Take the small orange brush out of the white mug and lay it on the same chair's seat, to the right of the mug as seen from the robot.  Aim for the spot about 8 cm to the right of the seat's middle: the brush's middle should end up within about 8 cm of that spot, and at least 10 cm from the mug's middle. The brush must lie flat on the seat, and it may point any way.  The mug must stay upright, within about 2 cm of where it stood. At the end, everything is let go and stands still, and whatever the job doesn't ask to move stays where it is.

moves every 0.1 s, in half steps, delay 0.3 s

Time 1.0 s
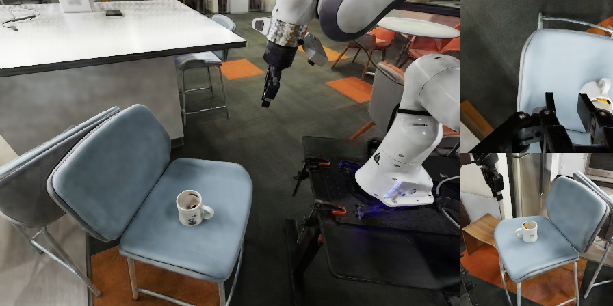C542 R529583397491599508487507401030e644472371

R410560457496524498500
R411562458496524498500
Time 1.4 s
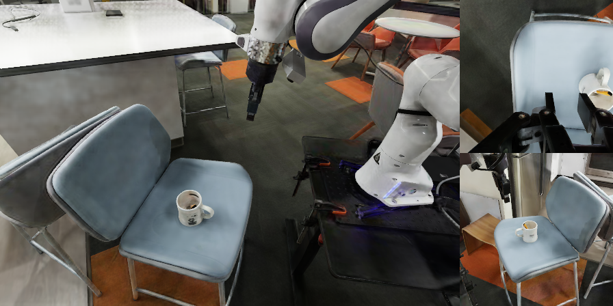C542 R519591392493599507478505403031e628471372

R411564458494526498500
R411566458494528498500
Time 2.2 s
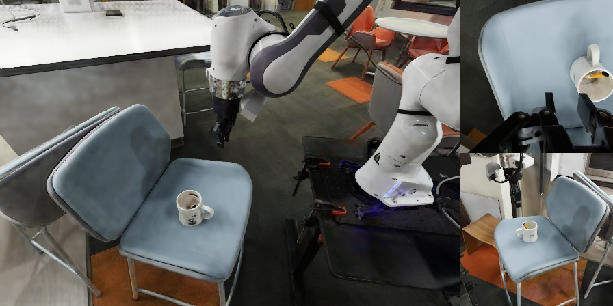C542 R499610380496600505456503410031e598477373

R416574458494536499500
R417574460494536499500
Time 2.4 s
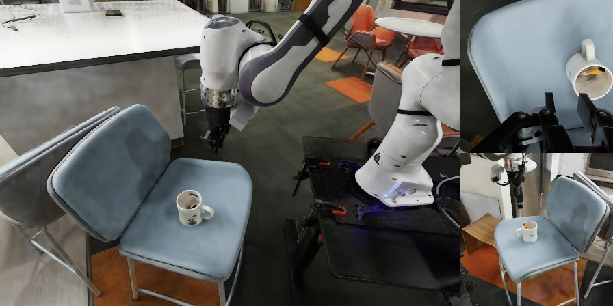C542 R495613378497600505451503413031e593479373

R420578464494534499500
R422580464496532498500
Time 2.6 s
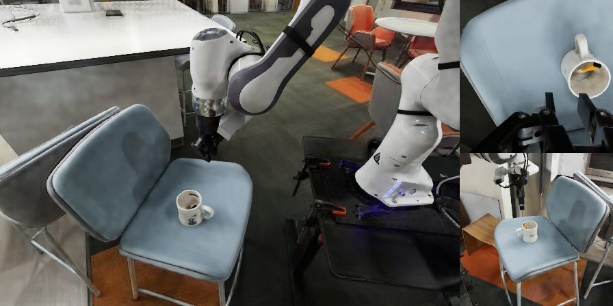C542 R490619375499600503443502418031e585484372

R426576469496528498500
R434576472498520499500
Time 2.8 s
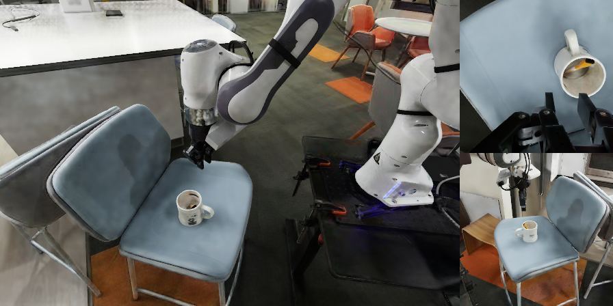C542 R485625372500600502437501422031e579488371

R442570478499514502500
R451562483499508502500
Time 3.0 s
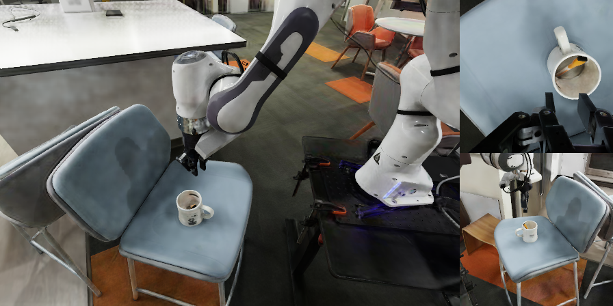C542 R481630370500600501432501427031e574493371

R458554486499506502500
R463542491
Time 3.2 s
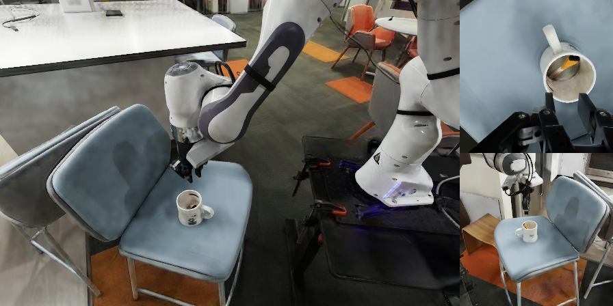C542 R477636367501600500429501430031e569497370

R466530492
R473524493
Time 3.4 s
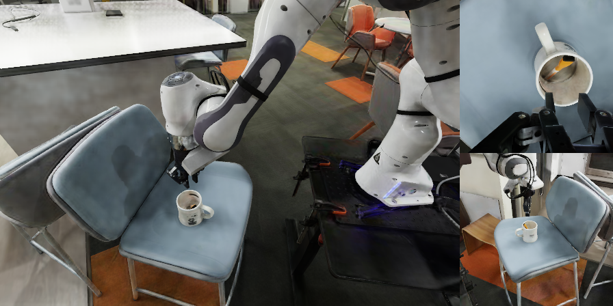C542 R475641366501600500428501431031e566501370

R478520495
R483520495
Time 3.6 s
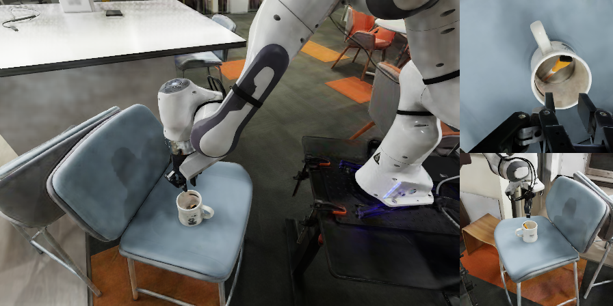C542 R473644366501600500428501431031e564504369

R484520496
R484522496
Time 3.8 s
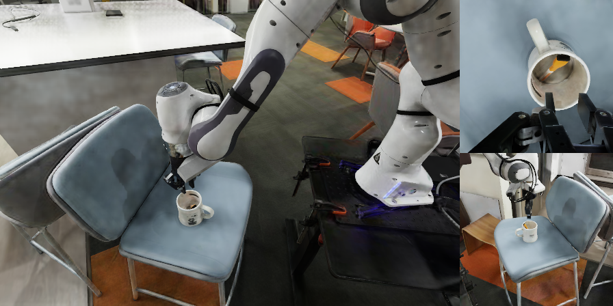C542 R472645365501600500428501431031e563505369

R484520496
R486514496
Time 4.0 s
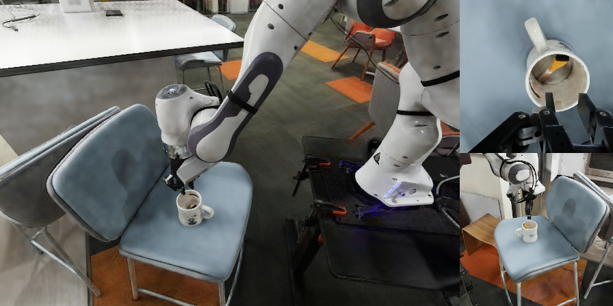C542 R472647365501600500428501431031e562507369

R486508498
R487502499
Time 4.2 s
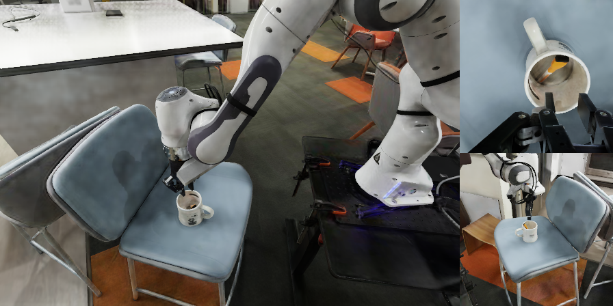C542 R471648365501600500428501431031e561508369

R487500499
R490500498
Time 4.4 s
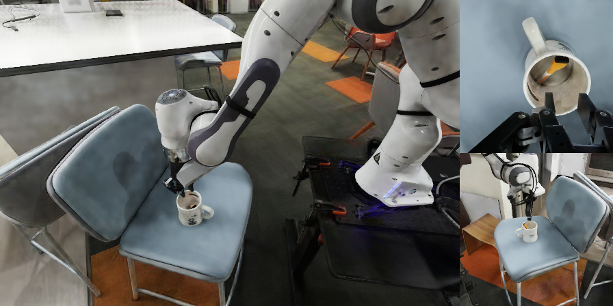C542 R471650365501600500428501431031e561508369

R490500498
R490500498
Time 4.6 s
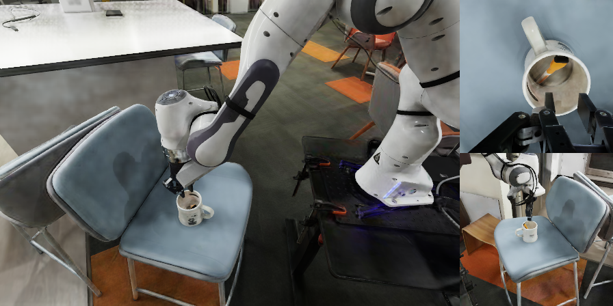C542 R471650365501600500428501431031e560509369

R490500498
R490500498
R490500498
R492502499
R496502500
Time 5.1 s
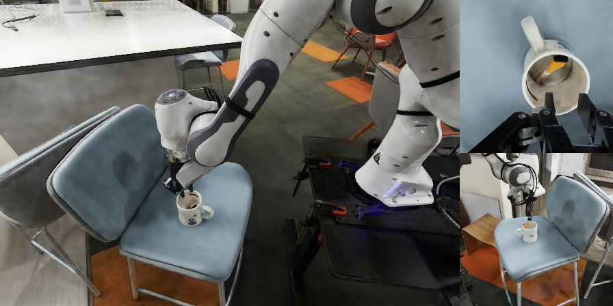C542 R471650365501600500428501431031e560509369

hold
hold
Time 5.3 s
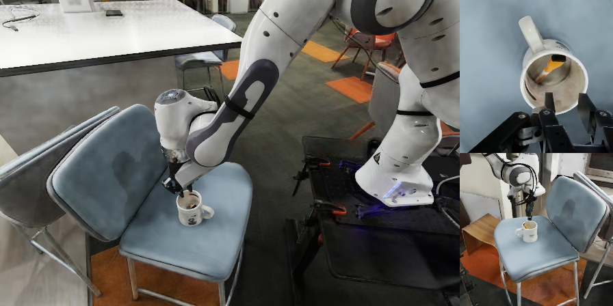C542 R470650364501600500427500432031e560509369

hold
hold
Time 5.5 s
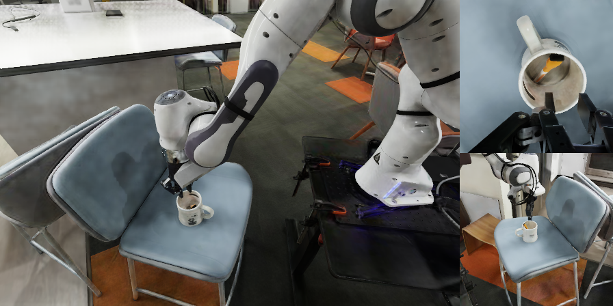C542 R470650364501600500427500432031e560509368

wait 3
R508524501500502500500
R519548502500506500500
R521562502
R522568500
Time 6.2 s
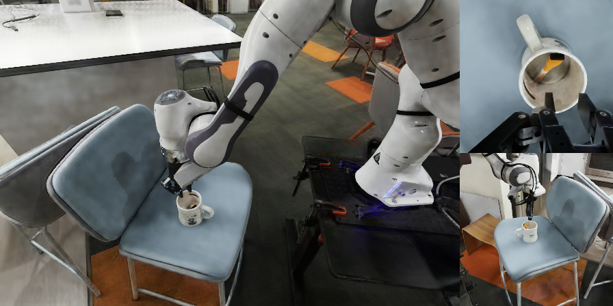C542 R470650365500600500426500432031e560509368

R518560499
R514548497
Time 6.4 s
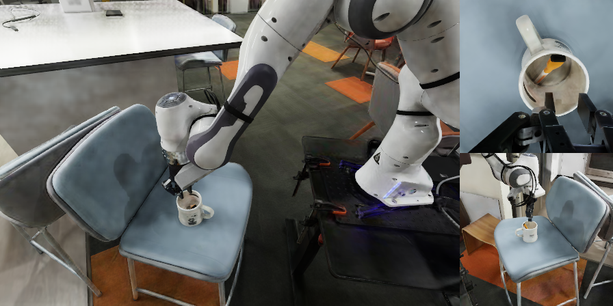C542 R470653365500600500426500433031e559511368

R509536495
R504522495
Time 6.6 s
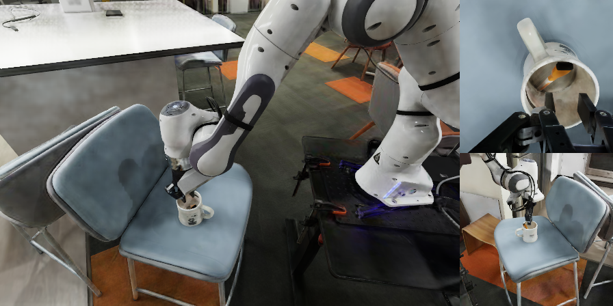C542 R472658365500600500425500434031e558513368

R502516494
R502514494
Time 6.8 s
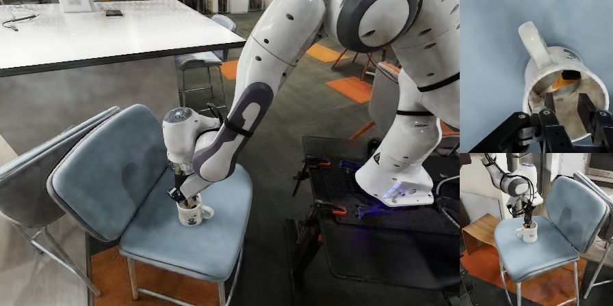C542 R473662365500600500425500434031e557516368

R502514494
R505516493
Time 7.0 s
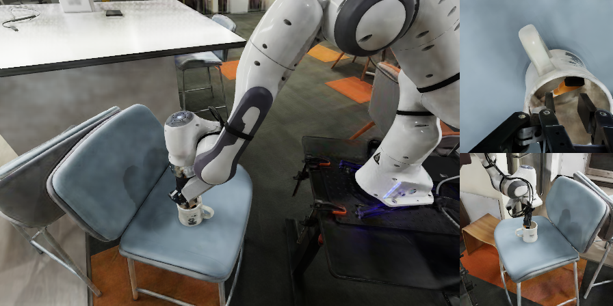C542 R474664364500600500425500434031e556517367

R505518493
R504518495
